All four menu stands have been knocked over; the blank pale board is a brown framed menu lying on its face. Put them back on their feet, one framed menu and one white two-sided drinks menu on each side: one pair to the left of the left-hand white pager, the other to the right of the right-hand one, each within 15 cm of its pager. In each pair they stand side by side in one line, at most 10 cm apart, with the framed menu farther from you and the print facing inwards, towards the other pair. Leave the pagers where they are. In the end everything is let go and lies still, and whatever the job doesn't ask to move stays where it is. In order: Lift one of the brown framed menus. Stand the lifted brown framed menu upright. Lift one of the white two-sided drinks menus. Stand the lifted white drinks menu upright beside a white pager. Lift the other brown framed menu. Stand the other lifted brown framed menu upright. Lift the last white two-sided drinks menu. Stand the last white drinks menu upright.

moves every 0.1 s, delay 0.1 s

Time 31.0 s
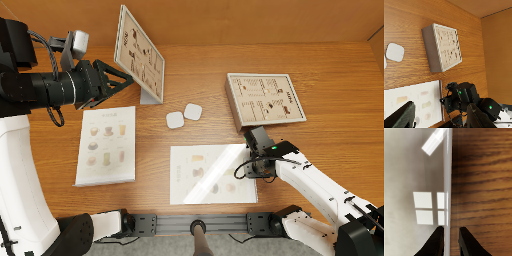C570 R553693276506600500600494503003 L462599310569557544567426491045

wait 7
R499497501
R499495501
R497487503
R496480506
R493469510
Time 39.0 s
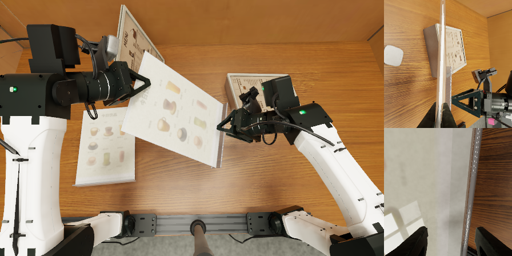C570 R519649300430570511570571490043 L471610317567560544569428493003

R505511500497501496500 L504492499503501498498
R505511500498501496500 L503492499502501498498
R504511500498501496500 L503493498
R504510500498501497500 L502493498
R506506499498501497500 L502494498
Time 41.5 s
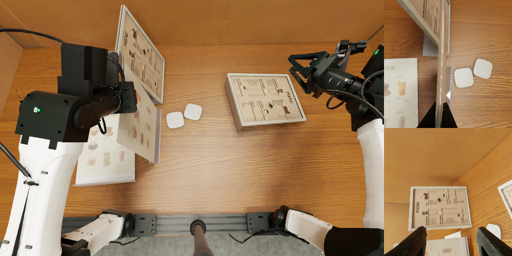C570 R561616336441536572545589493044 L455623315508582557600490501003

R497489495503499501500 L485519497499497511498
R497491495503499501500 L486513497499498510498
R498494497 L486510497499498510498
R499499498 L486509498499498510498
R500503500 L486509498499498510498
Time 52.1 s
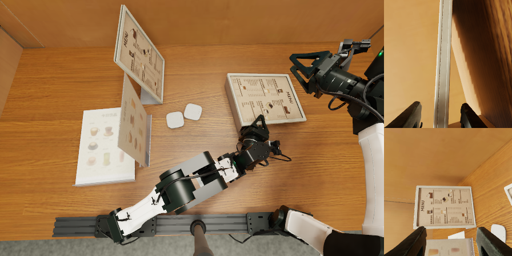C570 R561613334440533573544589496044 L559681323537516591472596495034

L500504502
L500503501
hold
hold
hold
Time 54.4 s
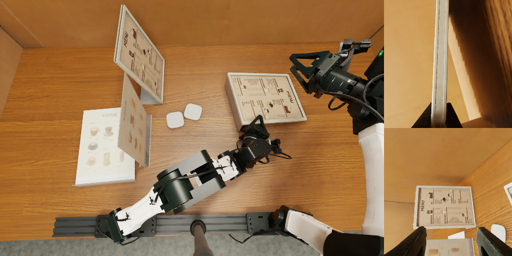C570 R561613334440533573544589496044 L560679325539521590469595492008

L493430520504498495492
L477424524505495485492
L461418528507491475492
L446412528508488466492
L439402527510485458492
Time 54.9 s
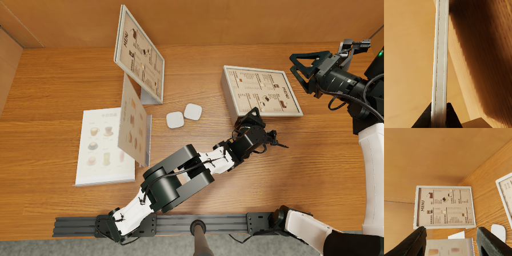C570 R561613334440533573544589496044 L550676332537525589472595485008

L442387523513486453492
L448374518515488450492
L454372505516493451492
L458378495515498453492
L465394486514502459492
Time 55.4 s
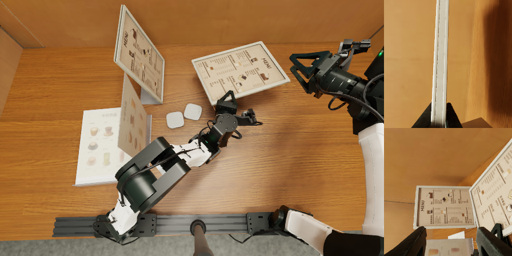C570 R561613334440533573544589496044 L527658340528509596512598487008

L473408481512505464492
L483421481512506470492
L489427483512506475492
L494429487513505478492
L495429490513503481492
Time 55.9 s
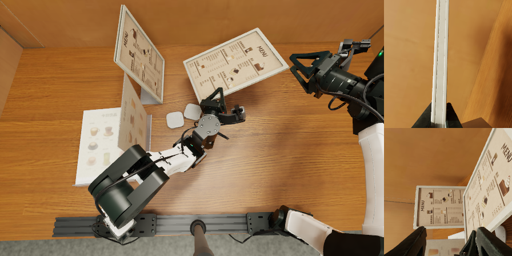C570 R561613334440533573544589496044 L521653336532506595529594484008

L495427493514501482492
L494426494514500482492
L494426494514500482492
L494426494514500482492
L494430494514500484492
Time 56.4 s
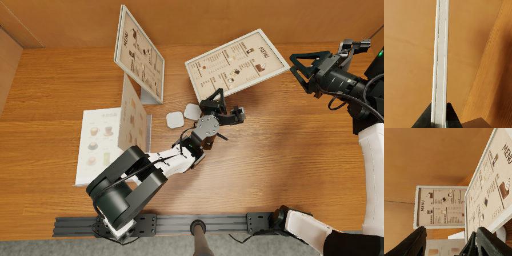C570 R561613334440533573544589496044 L521649336533502594533593486008

L495443495511500487492
L497461497507500492492
L499480499504500496492
L502492501
L502496502
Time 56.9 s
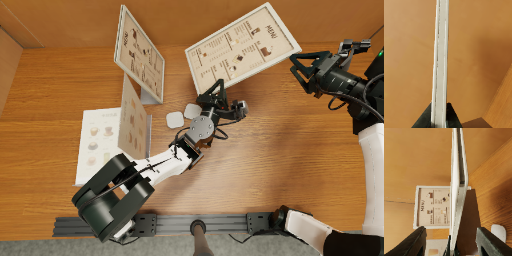C570 R561613334440533573544589496044 L519636335532490594544590494008

L502496502
L502497501
L501499501
hold
L501503501
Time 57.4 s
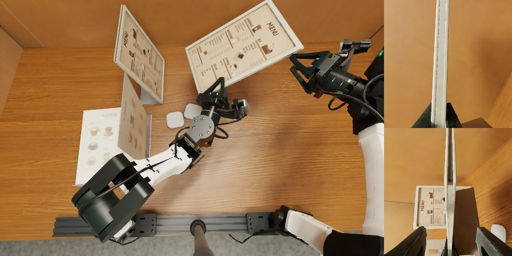C570 R561613334440533573544589496044 L520634335532488594545589496008

L501503501
L501503501
L501503500
L501504500
L501504501
R496503504499500500489 L501504500
R492506508499500500489 L501504500
R486511516499500500495 L501503500
R479517523497500501500 L501503500
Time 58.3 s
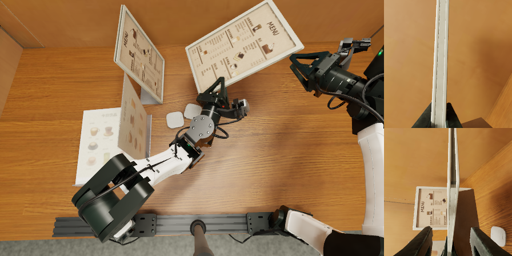C570 R558613337440531574546589500034 L520633335532488594545589496008

R479522525495501502500 L501503500
R482521524494502502500 L501503500
R488517517494503502500 L500503500
R492512513495503502500
R496507509497502502500
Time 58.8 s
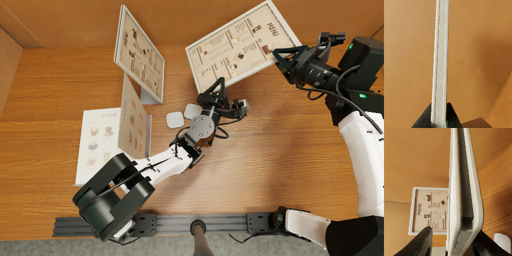C570 R552618343440533573546589498034 L520634335532489594544590496008

R497505506498502502500
R497505504497501502500
R497506503497501502500
R497506503497500501500
R497506502497500501500
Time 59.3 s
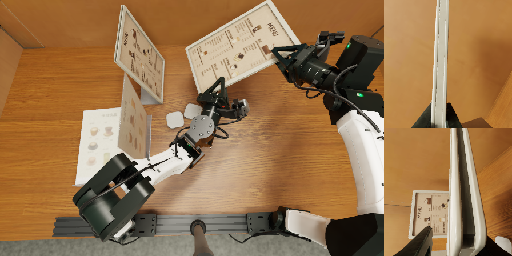C570 R552618344440533573545589497034 L520634335532489594544590496008

R497505502
R498503501
hold
hold
hold
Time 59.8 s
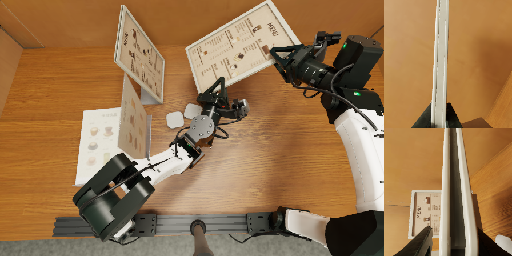C570 R551619345440534573545589495034 L520634335532489594544590496008

hold
R500500500500500500466
R500500500500500500466
R500500500500500500490
R501500500500500500492
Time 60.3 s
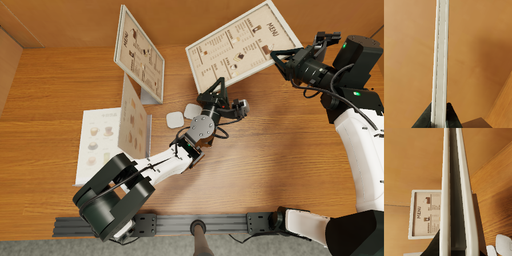C570 R551619345440534573545589495008 L520634335532489594544590496008

R500500500500500500492
R500500500500500500492
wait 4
L500500500499500500532
L500500500499500500532
L500503500499500501521
R499488499506498499492 L501505500
R498486499506498498492 L501505500
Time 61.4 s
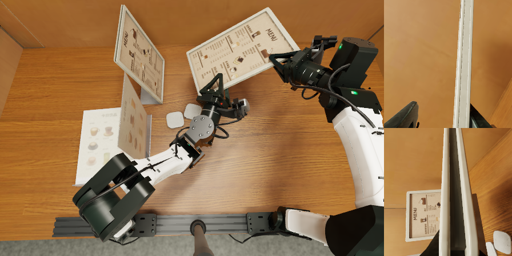C570 R552623345441537572543590489008 L520633335532487594546589497040

R498487499506498498492 L501504500
R499487499506498499492 L501504500
R499488499505498499492 L501504500
R500489498504499500492 L499505496
R500491498 L498506491
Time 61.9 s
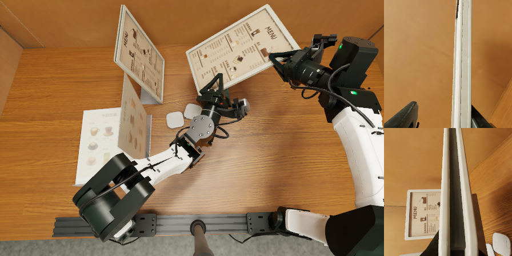C570 R551622345440536572545589493008 L520633335532487594545589497040

R499491499503500499492 L493510479498500502500
R498493501503501497492 L487514467497499503500
R495494505504503493492 L475507469493497496500
R493494509506505489492 L462499480489494489500
R491494514509508482492 L447484498486490478500
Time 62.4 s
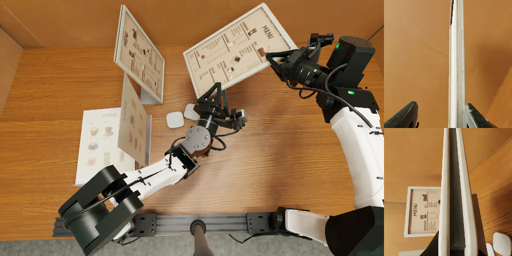C570 R547622345438536570547588496008 L516633326534492594546588491040

R494494519512511475492 L436469511485487468500
R492493522513512472492 L429474517482485465500
R485490521514510470492 L432476516482485462500
R481486521514508469492 L430477508484485460500
R482484521514508469492 L427477504486483459500
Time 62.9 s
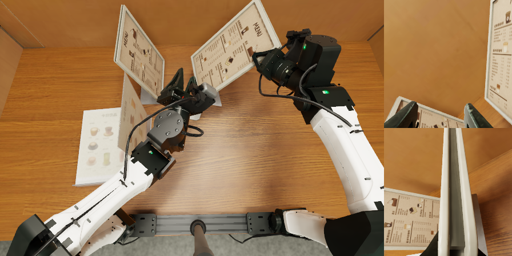C570 R539626350459546579577564502008 L488614329512502599579560489040

R488483519514510471492 L424486497486482460500
R492481518514511473492 L424493494487481461500
R499490516513511480492 L425504488487480463500
R503498515512510486492 L427512486486479464500
R507505512509509493492 L431523483485478465500
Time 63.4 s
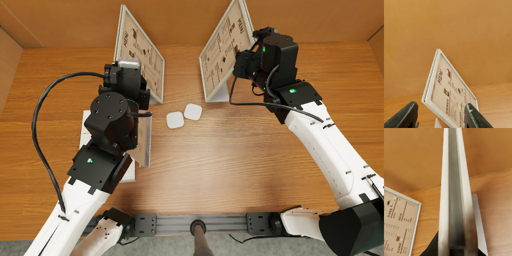C570 R531627354476544587593535508008 L448607322482522596598515515040

R510518506503508495492 L435530482485478466500
R509521503499507497492 L446543481484478467500
R506515503500506499492 L455551480483478468500
R504503505502505501492 L467560479483478469500
R504495505503505501492 L472563478482477469500
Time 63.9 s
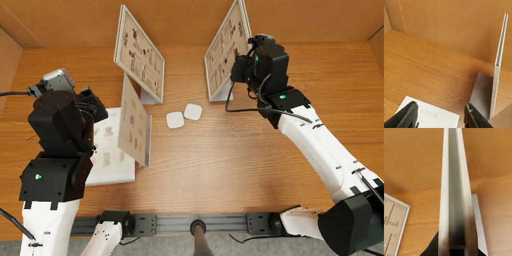C570 R532634354479546586595531506008 L426618311466548581589487544040

R504494505503505501492 L478568475481476469500
R504494505502505501492 L482573473480475470500
R504494505502505501492 L488577471479474471500
R504494505502505501492 L492583466476473471500
R503494504502505501492 L496585461474471472500
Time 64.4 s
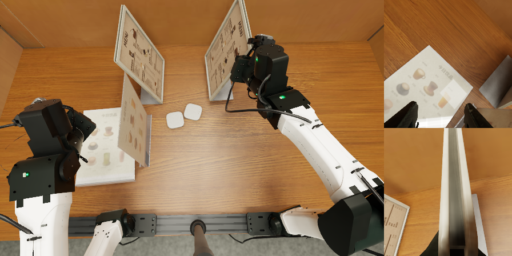C570 R533634354480546587595530506008 L418637298466575557561472574040

R502495504502504501492 L499582458474470473500
R501495503502503502492 L503577453474469475500
R500496502 L506573449473468476500
R500496501 L508567448474469479500
R499497500 L510562449475470481500
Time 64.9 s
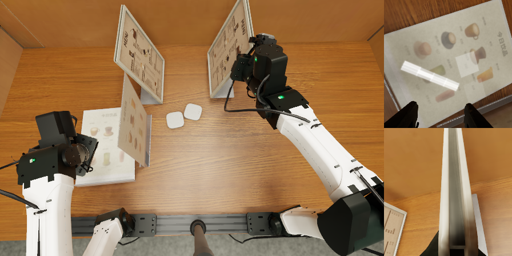C570 R533633355483544588595531502008 L417660282476595522521483596040

R499498500 L511555453477474484500
R499498500 L511550457479477487500
R500498500 L509542466483484490500
R500498500 L508537471485489492500
R500498500 L507528477487494494500
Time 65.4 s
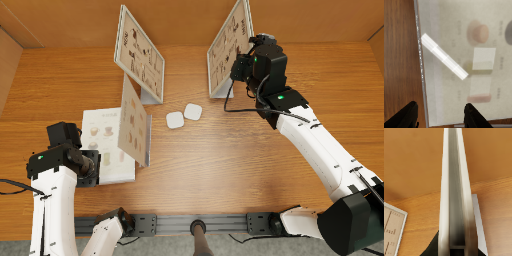C570 R533633355483544588595531502008 L419672271485599503494496600040

R500498500 L506523482489497495500
R500498500 L505520484490498495500
R500498500 L505520484490498495500
R500498500 L506520484490499496500
R500498500 L506519484490499496500
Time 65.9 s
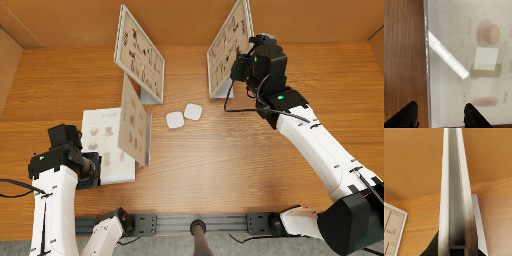C570 R533633355483544588595531502008 L419674270486599500492499600040

L504514488492499497500
L502507493495499498500
L501504495
L501502497
L501501498
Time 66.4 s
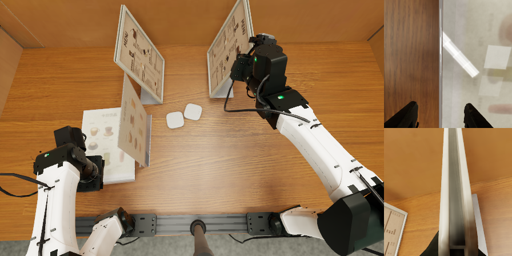C570 R533633355483544588595531502008 L420678267489599493491506599040

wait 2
R500501500
R500505500
R500506500
R500512499
R501518498497500499492
R501520497496500499492
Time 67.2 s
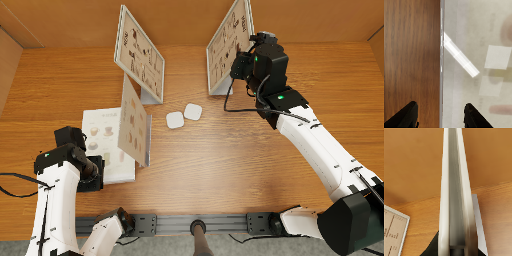C570 R533631356483540590594533504008 L420678267489599493490506599040

R501524497495500499492
R501529496495500498492
R501530496495500498492
R502531496494500498492
R501532496494500498492
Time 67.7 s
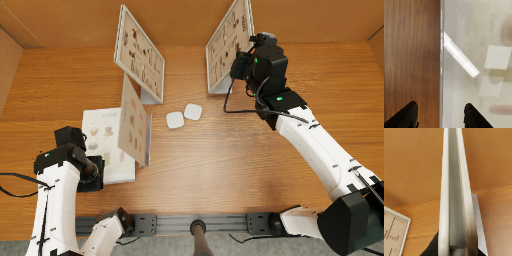C570 R533632356482539590594533504008 L420678267489599493490506599040

R501530497495500498492
R501531497495500498492
R501532496494500498492
R501532496494500498492
R501533496494500498492
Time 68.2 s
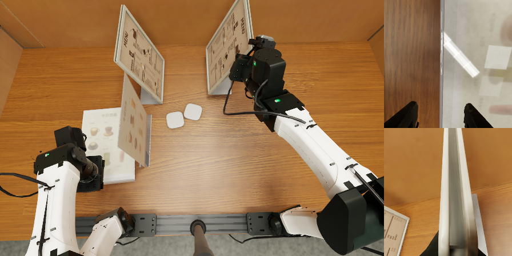C570 R533635356482539590594533504008 L420678267489599493490506599040

R501533496494500498492
R502531496494500498492
R502531496494500498492
R501532496494500498492
R501531496495500498492
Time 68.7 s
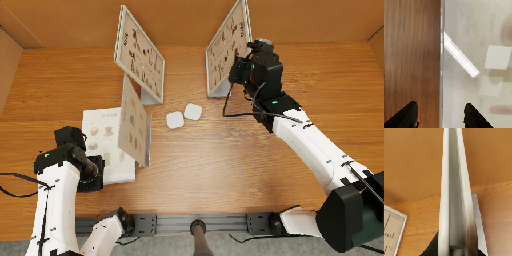C570 R533638356482539590594533504008 L420678267489599493490506599040

R502529496494500498492
R502527495494500498492
R502525495494500498492
R502524495494500498492
R502524495494500498492
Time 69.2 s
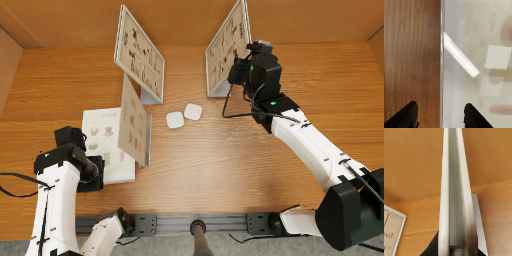C570 R533640356483540590594533504008 L420678267489599493490506599040

R501521496495500498492
R501515497497500499492
R501507498
R501504498
R501504498
